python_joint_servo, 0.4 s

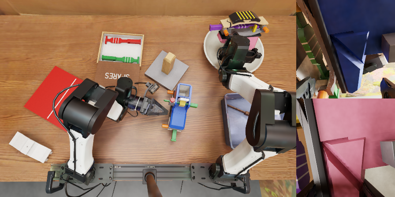R joints -4 109 58 27 16 95, 522 -331 153, 87 -33 -37, -36 10 -93, 45. L joints -26 124 37 64 82 -57, 228 -47 91, -31 -95 -4, -18 2 98, 66. Camera 55 23 816, 30 -1 -95, 0 -100 1
right.servo_j([-0.065, 1.895, 1.006, 0.470, 0.285, 1.665])
right.gripper.move(0.045)
left.servo_j([-0.447, 2.169, 0.648, 1.119, 1.433, -0.992])
left.gripper.move(0.066)

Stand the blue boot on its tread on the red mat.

right.servo_j([-0.065, 1.895, 1.006, 0.469, 0.285, 1.665])
right.gripper.move(0.000)
left.servo_j([-0.509, 2.230, 0.662, 1.305, 1.372, -1.138])
